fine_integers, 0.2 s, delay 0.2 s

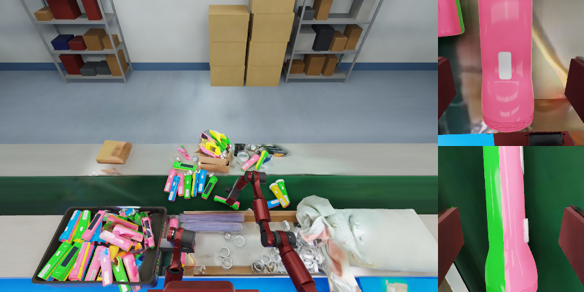R 666 -114 58, 13 29 -95, 90 -43 0, 58. L 351 147 75, 11 0 -99, -5 -100 -1, 67. Camera -55 -43 1267, 69 -1 -72, -1 -100 0
66620,-11381,5785,-24857,-15739,-3990,5751,35128,14725,7515,-31322,806,-1732,6652

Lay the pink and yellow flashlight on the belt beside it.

66516,-11396,5584,-24860,-15722,-3953,5792,34979,15095,5017,-31322,687,-1741,5919
